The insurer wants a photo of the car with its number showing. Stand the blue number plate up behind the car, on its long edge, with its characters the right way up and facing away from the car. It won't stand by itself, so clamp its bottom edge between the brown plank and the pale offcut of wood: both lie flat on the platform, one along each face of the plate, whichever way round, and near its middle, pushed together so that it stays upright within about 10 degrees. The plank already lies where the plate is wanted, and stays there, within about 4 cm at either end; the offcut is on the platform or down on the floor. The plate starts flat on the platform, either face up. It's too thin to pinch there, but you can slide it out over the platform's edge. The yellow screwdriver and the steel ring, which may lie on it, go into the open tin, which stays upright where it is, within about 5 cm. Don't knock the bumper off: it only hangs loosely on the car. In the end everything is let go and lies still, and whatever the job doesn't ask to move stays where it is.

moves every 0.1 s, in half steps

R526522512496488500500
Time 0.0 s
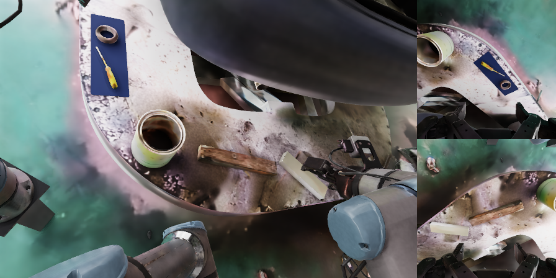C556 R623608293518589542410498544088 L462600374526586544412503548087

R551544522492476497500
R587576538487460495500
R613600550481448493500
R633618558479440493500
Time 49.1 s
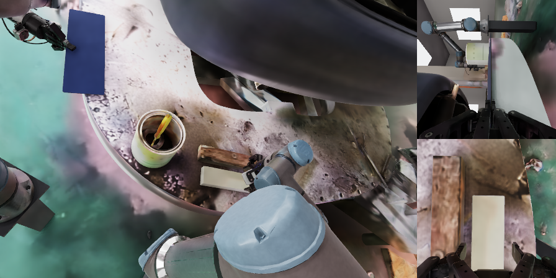C556 R623694312500600500494500400081 L445707428590500457500600500003

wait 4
L504474498
L506446499
L529414504
L549390510
L556372493510512506497
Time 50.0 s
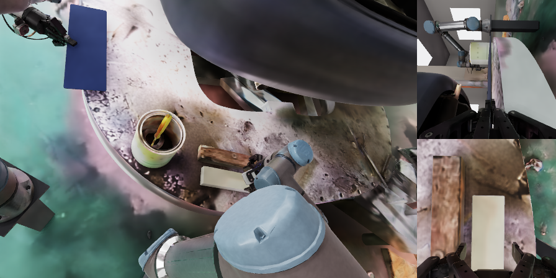C556 R623694312500600500494500400081 L447699429590500457500600500003

L557362475519522511497
L521366430535544523497
L487372391551564533497
L456382359566578539497
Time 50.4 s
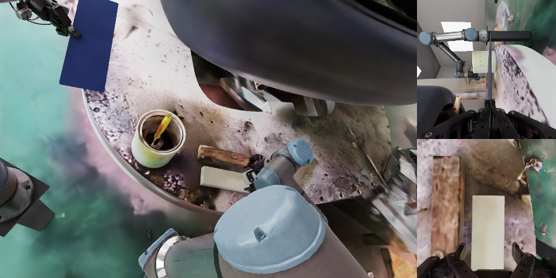C556 R623694312500600500494500400081 L451682422582512444494599513003

L437390342572588543497
L438392335579592539497
L443390332583594533497
L467386331590594521497
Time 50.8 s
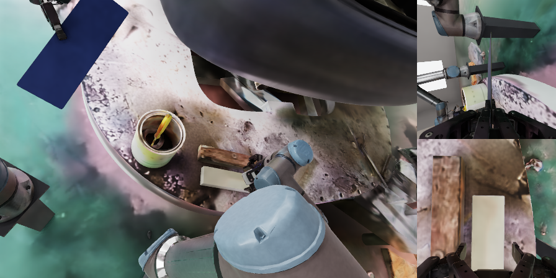C556 R623694312500600500494500400081 L444669402552545427490588547003

L488382333593592508497
L520380339593590490497
L547378344592588478497
L573378352589586464497
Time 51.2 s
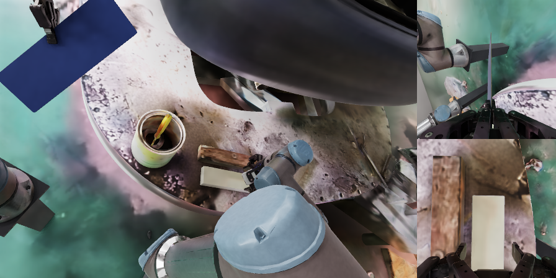C556 R623694312500600500494500400081 L445654382527572436515563576003

L590380356585584455497
L604380361581584447497
L611380362579584444497
L616380364579584442497
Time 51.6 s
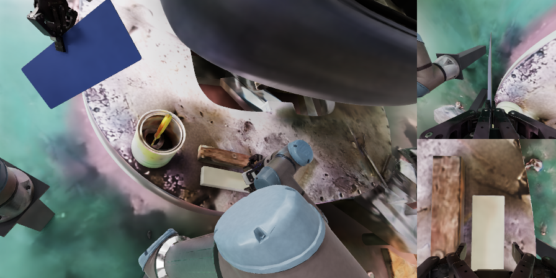C556 R623694312500600500494500400081 L457639366523586455552528581003

L618378363579584442497
L618378363579584442497
L618376363576584441497
L618376363576584441497
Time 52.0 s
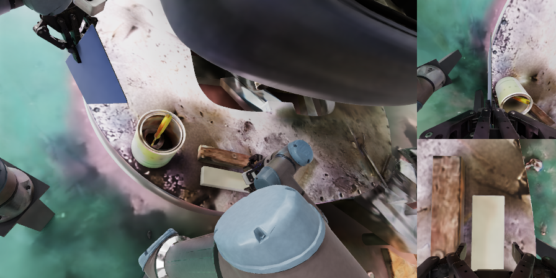C556 R623694312500600500494500400081 L472624350533591475579488560003

L618376363576584441497
L606386375570576446497
L596396387563568452497
L567426419545548465497
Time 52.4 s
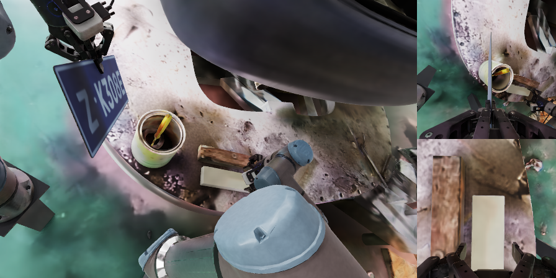C556 R623694312500600500494500400081 L485610335547588489587457524003

L543452446528532475497
L524474471514518487497
L511486486505508493497
L505494493
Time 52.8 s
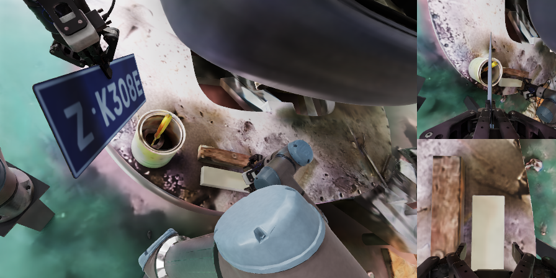C556 R623694312500600500494500400081 L489606330552585492585448511003

L503498496
hold
hold
hold
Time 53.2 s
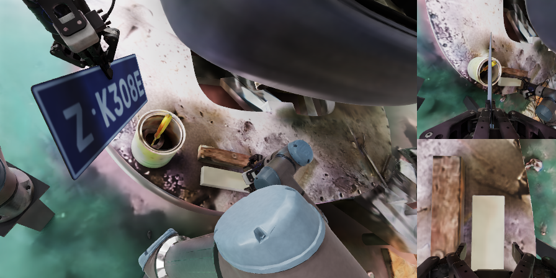C556 R623694312500600500494500400081 L489606330553584492585448510003

hold
R493498490502520514460 L534506483504514500497
R487496482505540529460 L568510465510528497497
R478494468509566547460 L613518443517546494497
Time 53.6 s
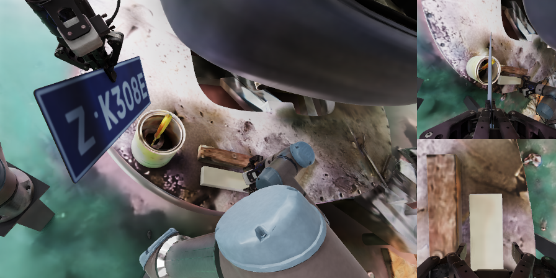C556 R622694311495600501488501401073 L493606328553584490585447505003

R472490460513586558490 L649524426521560492497
R468488453515600568460 L674530418524570490497
R464488449516608574460 L690536415528574489497
R463486447515612577460 L698546422531576490497
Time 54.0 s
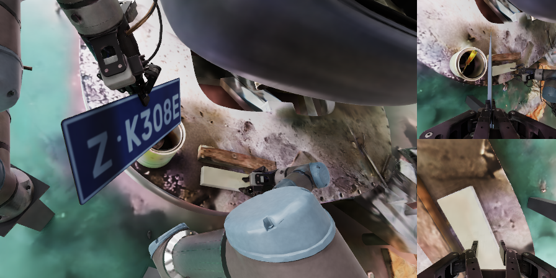C556 R618693305471595514451498413034 L512609319553584484580445477003

R463486447516614579460 L702556431535574490497
R464486449516614579473 L704566448537572489497
R466486448516614579488 L706574462539570490497
R471486454515604573500 L705582483541566489497
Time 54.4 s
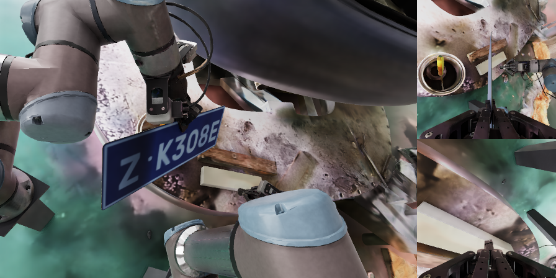C556 R614692298454581538420480444001 L537617312551584481566448447003

R474486459514596566500 L703590497543562488497
R482490471512568548500 L701598512545558487497
R489492483508544530500 L698602524547554486497
R494496492503524516500 L696606529548552488497
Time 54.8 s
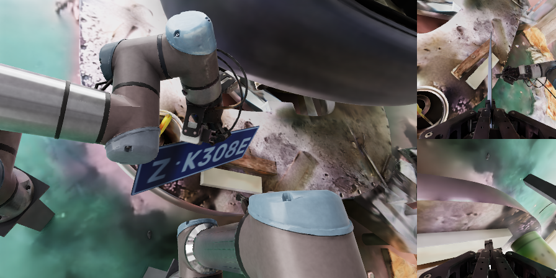C556 R611691294453568556412464470000 L561628313551585484548457423003

R498498496502512508500 L695608535548552488497
R499500498502506504500 L695608537548552488497
L695608537548552488497
L695608537547552486497
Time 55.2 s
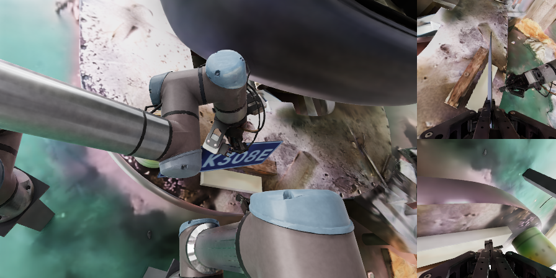C556 R611691294453566559412462473000 L584641317552585489527472408003

L695610537547550486497
L694610537547550486497
L692612538547550486497
L657616531539540490497
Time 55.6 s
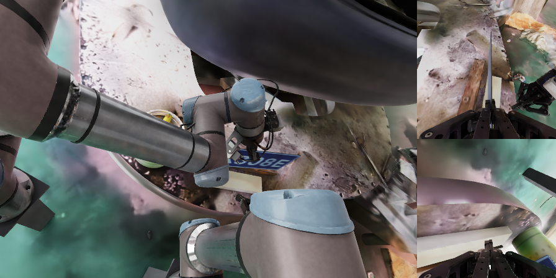C556 R611691294453566559412462473000 L608654322555583494506489401003

L623620525531532491497
L579592515520520495497
L546564509512512497497
L525536506506506499497
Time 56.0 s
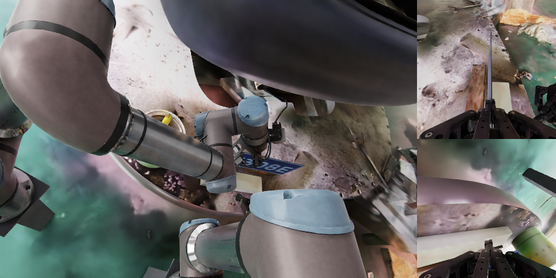C556 R611691294453566559412462473000 L619665324557582497495499400003

L512518503
L505508502
L504504503
hold
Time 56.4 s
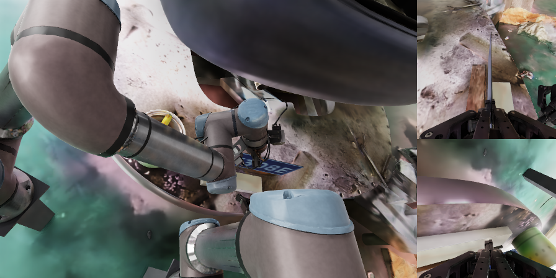C556 R611691294453566559412462473000 L620667324557582497495500400003

hold
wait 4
R500528518 L499514498
R501558535 L498528496
R500578538 L498540496
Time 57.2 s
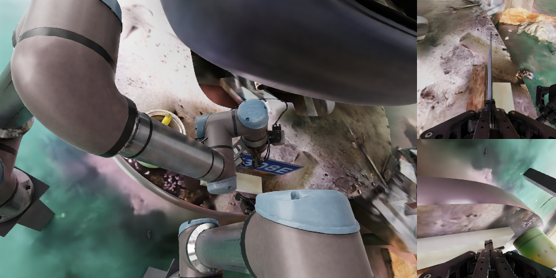C556 R612693296454566559412462473000 L620668324557582497495500400003

R498588537 L498550496
R497568526 L498552501
R497546517 L499552507
R497526508 L500548509
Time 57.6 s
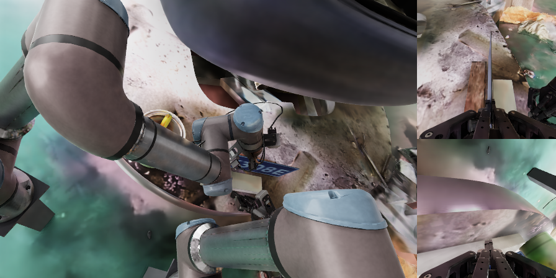C556 R612702299454566559412462473000 L620674324557582497495500400003

R498512505 L499544512
R496506502 L500534509
R496502502 L498522505
L499514503
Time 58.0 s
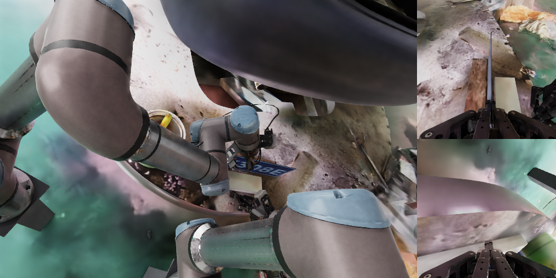C556 R611703299453566559412462473000 L620678325557582497495500400003

L498508501
L498506501
L497504499
hold
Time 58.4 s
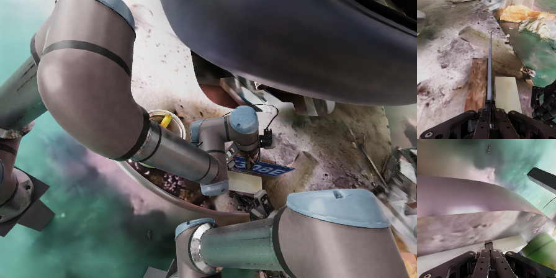C556 R611703300453566559412462473000 L620678325557582497495500400003

hold
hold
hold
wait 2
L502498499499500498515
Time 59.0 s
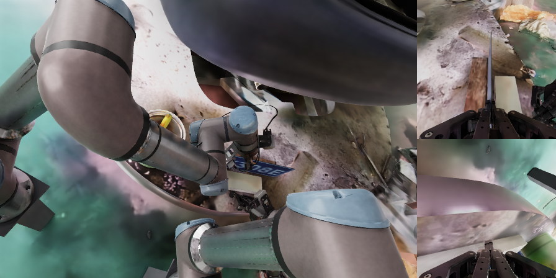C556 R611703300453566559412462473000 L620679325557582497495500400003

L502498499499500498515
L502498499500500500515
L501500502500500500515
L501502502500500500509
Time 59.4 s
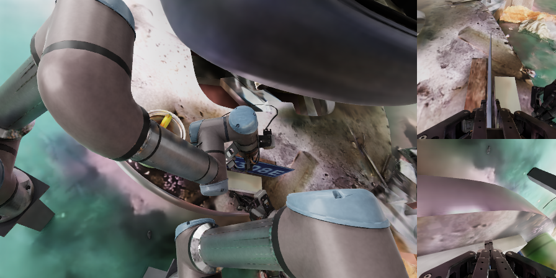C556 R611703300453566559412462473000 L620679325557582497494500400018

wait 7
R501502506
R502502513
R501500520
R501500526
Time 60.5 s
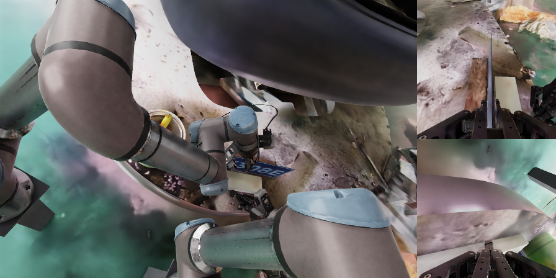C556 R611703301453566559412462473000 L620679326557582497494500400018

R501500529
R501500529
R501500529 L499500503
R501500529 L499500507
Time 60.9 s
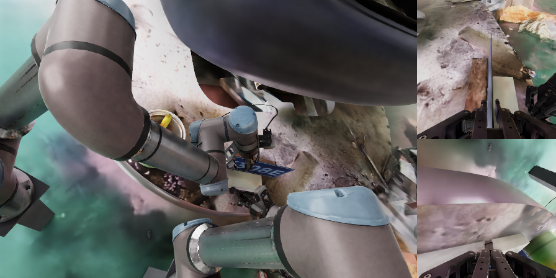C556 R612703304453566559412462473000 L620679326557582497494500400018

R501500530 L498500510
R500500531 L500500513
R501498524 L501500511
R499498516 L502500508
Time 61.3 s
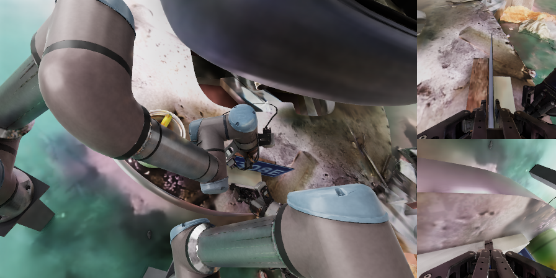C556 R612703307453566559412462473000 L620679327557582497494500400018

R498498510 L500502504
R498500505
hold
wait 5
R498484479 L485468501
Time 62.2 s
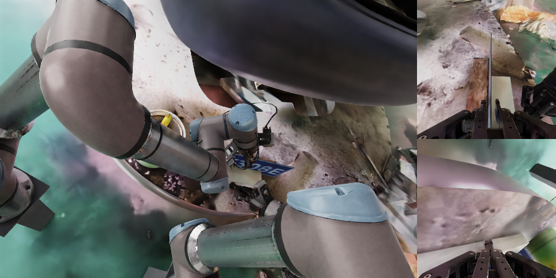C556 R612703308453566559412462473000 L620679327557582497494500400018

R498470459 L470434501
R499430447 L445404502500500500540
R496398442 L427386504500500500540
R499362447498500501540 L385396505500500500540
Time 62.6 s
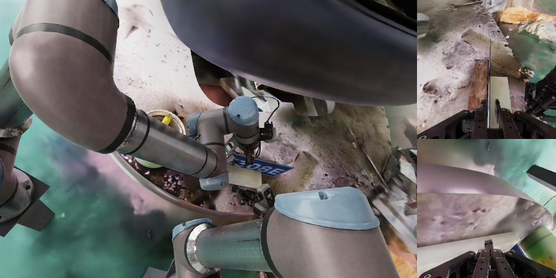C556 R612696303453566559412462473000 L615669328557582497494500400023

R504334454500500500540 L349412504500500500540
R509318463500500500540 L337434503500500500540
R515310471500500500540 L334450502500500500540
R516322479500500500540 L377468502500500500532
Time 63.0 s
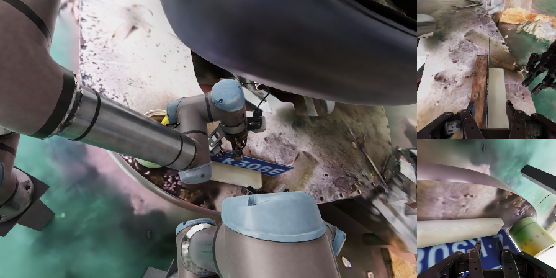C556 R613676298453566559412462473036 L597661328557582497494500400061

R515340484500500500540 L416480501500500500529
R511384490500500500540 L453488500500500500525
R507424492499500498540 L476492501500500500513
R505458496499500498532 L489496501
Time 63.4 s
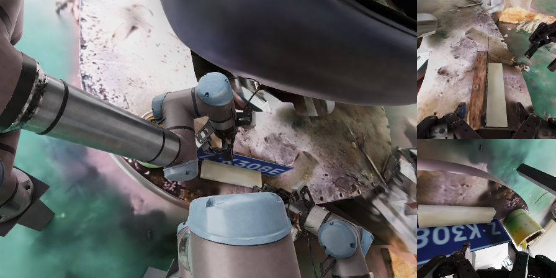C556 R614660297453566559412462473075 L589659328557582497494500400088

R503480496499500498518 L494498501
R501490497500500500508
R501496497500500500507
hold
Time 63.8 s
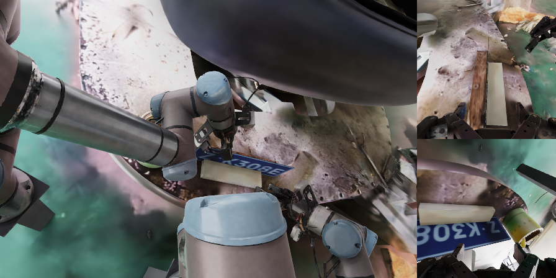C556 R614658297453566559412462473088 L588659328557582497494500400088

hold
hold
hold
hold
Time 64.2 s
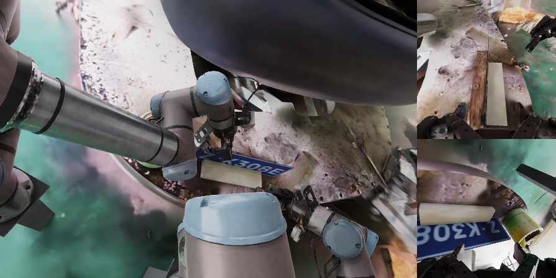C556 R615658297453566559412462473088 L588659328557582497494500400088

hold
hold
hold
hold
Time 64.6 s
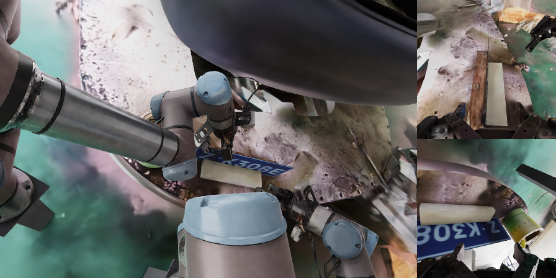C556 R615658297453566559412462473088 L589659328557582497494500400088

hold
hold
hold
hold
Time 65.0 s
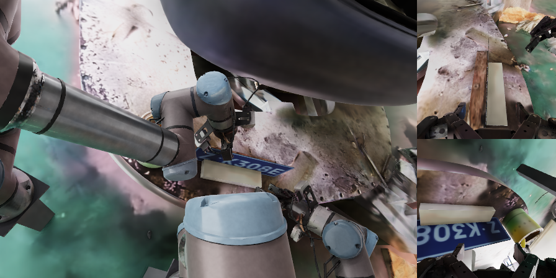C556 R615658297453566559412462473088 L589659328557582497494500400088

done
